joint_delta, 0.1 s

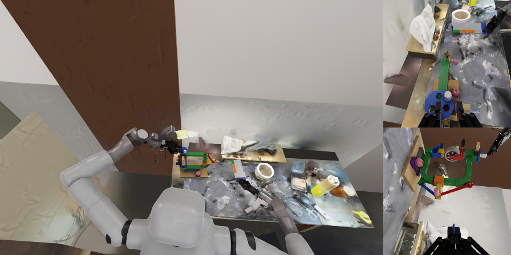R joints -55 69 29 -97 -57 -44 -39, 365 -314 185, 62 78 -10, 1 12 99, 2. L joints -118 52 117 -96 -82 20 -44, 470 59 320, 15 -80 -58, -98 -19 0, 24. Camera -102 -39 1193, 65 4 -76, 8 -100 2

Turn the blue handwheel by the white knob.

R502500503518500498487498 L500500500500500500500501
